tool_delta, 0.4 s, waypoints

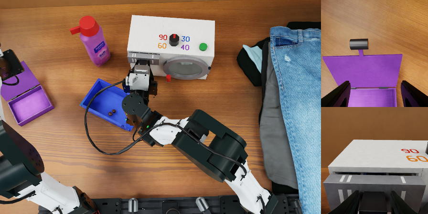R -53 747 398, 9 0 100, 100 1 -9, 31. L -463 737 379, -29 85 44, 86 3 52, 51. Camera 894, 0 95 33, 100 0 0

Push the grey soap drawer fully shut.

R492500504500499498499 L517487514498502499501
